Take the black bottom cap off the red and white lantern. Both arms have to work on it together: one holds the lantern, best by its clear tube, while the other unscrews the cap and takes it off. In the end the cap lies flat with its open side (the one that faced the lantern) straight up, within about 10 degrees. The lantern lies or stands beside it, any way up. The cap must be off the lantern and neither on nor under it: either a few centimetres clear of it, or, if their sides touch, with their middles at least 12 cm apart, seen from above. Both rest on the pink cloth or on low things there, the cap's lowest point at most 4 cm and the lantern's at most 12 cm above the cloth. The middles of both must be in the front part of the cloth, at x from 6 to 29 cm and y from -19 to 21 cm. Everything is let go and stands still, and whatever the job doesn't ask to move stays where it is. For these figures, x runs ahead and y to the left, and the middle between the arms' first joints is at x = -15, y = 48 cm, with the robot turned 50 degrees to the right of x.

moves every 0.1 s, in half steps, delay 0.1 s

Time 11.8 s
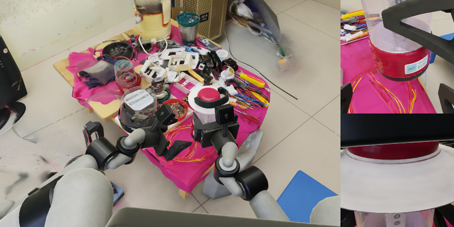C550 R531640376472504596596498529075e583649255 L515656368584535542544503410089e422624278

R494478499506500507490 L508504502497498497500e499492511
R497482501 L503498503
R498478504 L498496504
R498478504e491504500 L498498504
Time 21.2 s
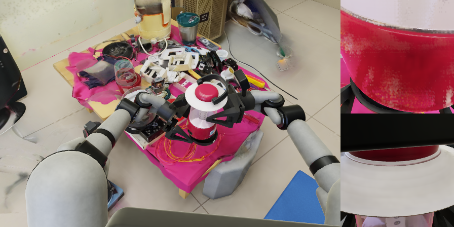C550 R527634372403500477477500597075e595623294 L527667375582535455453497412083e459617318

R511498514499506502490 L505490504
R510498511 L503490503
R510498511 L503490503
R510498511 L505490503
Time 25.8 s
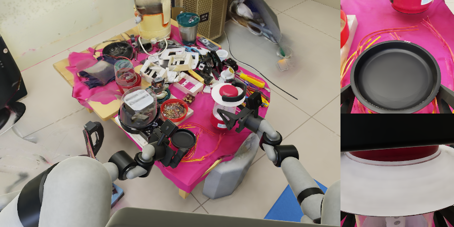C550 R552666406429502570570500571075e588635287 L512687379565547559567500426083e431625290

R504514506 L504512502
R505516504 L504512502
R502510505 L502512501
R505508504 L504510500
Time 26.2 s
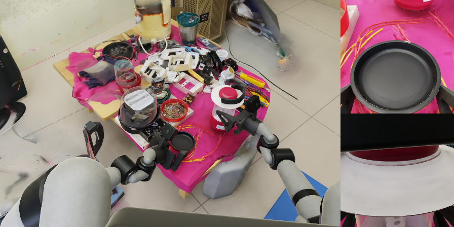C550 R552669406431501573573501569075e586636288 L512691379564547561569500428083e433628290

R503504503 L504504500
R502502505 L504504500
R500504504 L504506500
R500504504 L504508500
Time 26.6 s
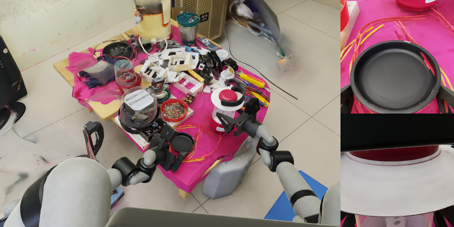C550 R552671406432501573573501568075e584636289 L512692379563547562570500429083e434629290

R502502505 L505504498
R502500505 L504504495
R503500503 L503504495
L503502495
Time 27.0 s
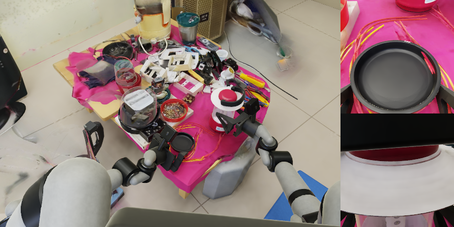C550 R552671406432500573573500568075e583636289 L512693380563546562570501429083e434629290

L503502495
R503502503 L503502495
L503502495
L503502495
L503502495
L502502496
hold
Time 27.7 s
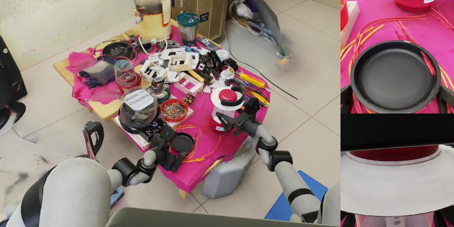C550 R552671407432500573573500568075e583636290 L512693380564546562570500428083e434630290

hold
R500500500500500500516 L501500498500500500514
R501500498500500500516 L501500498500500500508
R501500498500500500515 L501500498500500500507
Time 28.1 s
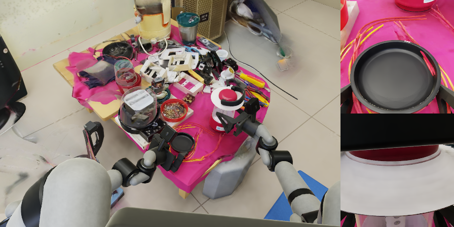C550 R552671407432500573573500568081e583636290 L512693380564546562570500428085e434630289

L501498503
R501506498 L501496503
R501504498 L501496503
L499496502
R517502482 L490488493
R535504463 L481480485
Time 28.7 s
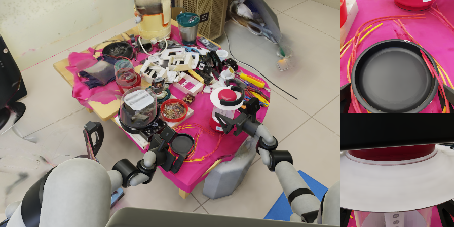C550 R552670407432500573573500568089e584636289 L512693379564546562570500428089e434629289

R548500447 L471466476
R553514438 L469458477
R545512446 L473456481
R533508462 L479466488
